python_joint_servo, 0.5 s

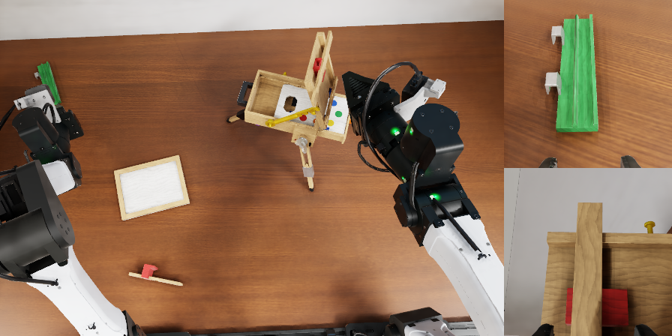R joints 9 69 48 10 -13 73, 399 -147 306, 91 38 -18, -7 -29 -95, 34. L joints 23 125 63 37 2 1, 518 459 58, 85 31 -43, 35 -94 1, 27. Camera 27 32 896, 37 -2 -93, -5 -100 0
right.servo_j([0.160, 1.199, 0.836, 0.177, -0.234, 1.282])
right.gripper.move(0.034)
left.servo_j([0.400, 2.173, 1.094, 0.643, 0.035, 0.020])
left.gripper.move(0.027)

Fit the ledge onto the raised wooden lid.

left.servo_j([0.393, 2.329, 1.264, 0.633, 0.018, 0.020])
left.gripper.move(0.028)
